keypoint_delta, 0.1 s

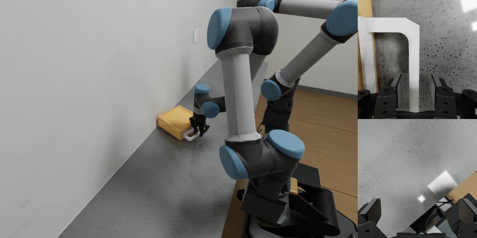R 351 376 1221, 1 100 -2, 93 0 37, 85. L 115 751 898, 0 100 0, 70 0 -71, 32. Camera 798, 0 59 81, 100 0 0

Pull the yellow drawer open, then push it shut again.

R500500500 L500504500503500497497500503
